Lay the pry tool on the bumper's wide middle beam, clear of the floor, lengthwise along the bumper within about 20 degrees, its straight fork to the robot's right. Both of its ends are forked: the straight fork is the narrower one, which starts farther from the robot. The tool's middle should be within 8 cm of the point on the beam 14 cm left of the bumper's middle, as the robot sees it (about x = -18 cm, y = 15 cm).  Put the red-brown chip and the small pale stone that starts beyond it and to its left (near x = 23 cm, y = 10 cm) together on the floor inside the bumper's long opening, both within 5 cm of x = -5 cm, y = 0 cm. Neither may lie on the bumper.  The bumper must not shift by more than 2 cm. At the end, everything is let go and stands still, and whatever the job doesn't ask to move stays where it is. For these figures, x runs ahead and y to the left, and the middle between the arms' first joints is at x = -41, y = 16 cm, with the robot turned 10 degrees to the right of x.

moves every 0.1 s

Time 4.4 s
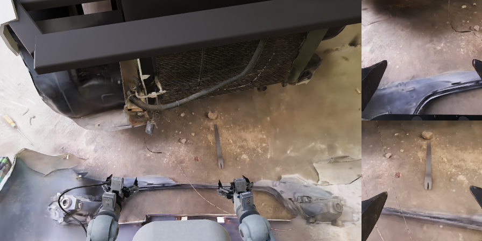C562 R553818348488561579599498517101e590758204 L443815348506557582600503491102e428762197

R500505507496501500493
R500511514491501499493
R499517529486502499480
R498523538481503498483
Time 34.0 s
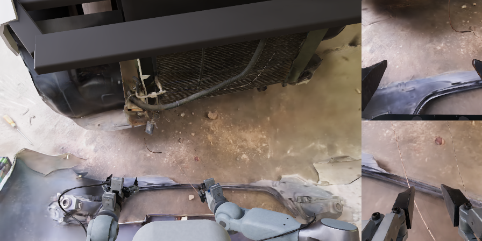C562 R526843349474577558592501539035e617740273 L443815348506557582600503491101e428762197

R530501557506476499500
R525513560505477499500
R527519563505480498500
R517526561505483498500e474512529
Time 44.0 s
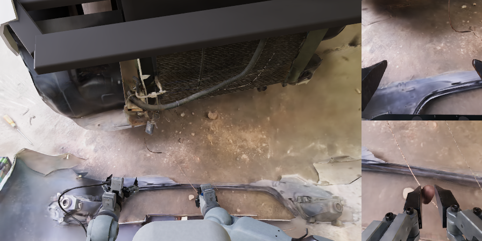C562 R522846336491583555599500515017e609754260 L443815348506557582600503491101e428762197

R475541461495520500490e450542473
R490548482497513499490e462528481
R502551499498506499490
R511539511
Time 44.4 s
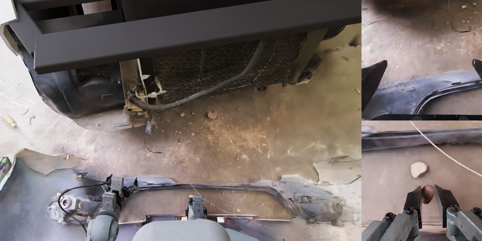C562 R518863330499585552600501500017e595765254 L443815348506557582600503491101e428762197

R509526509
R504516508
R502513506
R501507504500500500515
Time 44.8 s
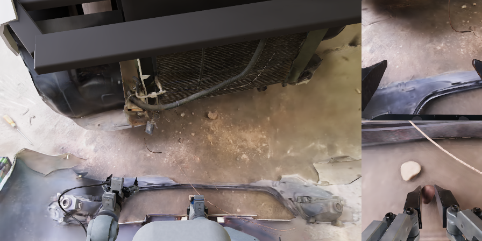C562 R519870332500585552600500499017e592766255 L443815348506557582600503491101e428762197

R501502502500500500515
R500500502500500500513
R500500501500500500505
hold
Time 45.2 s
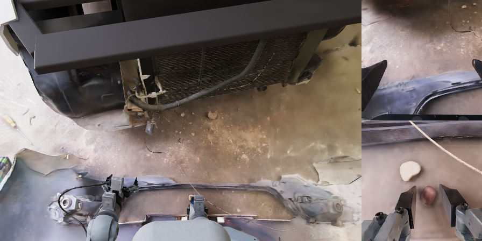C562 R519870332500585552600500499030e592766255 L443815348506557582600503491101e428762197

hold
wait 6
R499492498
R499485495
R496470490
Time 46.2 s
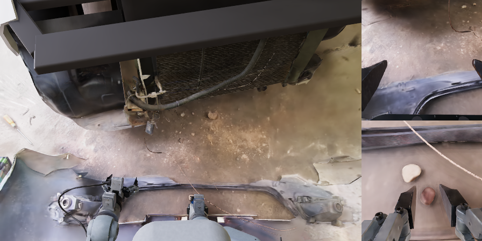C562 R519866332501585552600500499031e594765255 L443815348506557582600503491101e428762197

R495461486
R492456486
R493455486
R494465488e507497487
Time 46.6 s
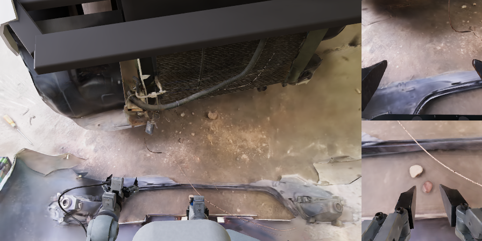C562 R518850327501585552600500499031e598763252 L443815348506557582600503491101e428762197

R494474491e504499488
R498487495
R498495499
hold
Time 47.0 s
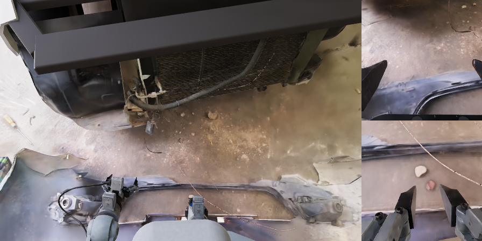C562 R517845325500585552600501499031e599763250 L443815348506557582600503491101e428762197

hold
hold
hold
hold
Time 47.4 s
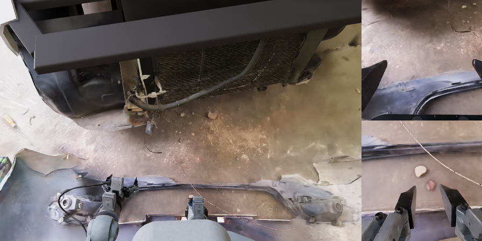C562 R517845325500585552600501499031e599763250 L443815348506557582600503491101e428762197

hold
hold
hold
hold
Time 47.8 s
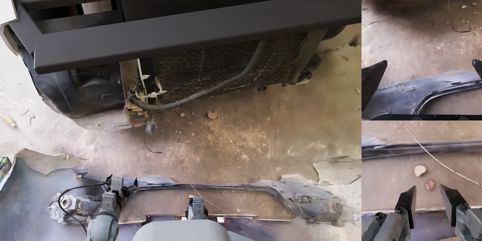C562 R517845325500585552600501499031e599763250 L443815348506557582600503491101e428762197

hold
hold
hold
hold
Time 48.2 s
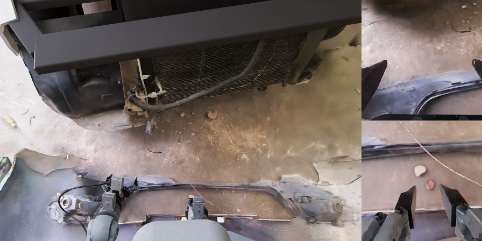C562 R517845325500585552600500499031e599763250 L443815348506557582600503491101e428762197

done
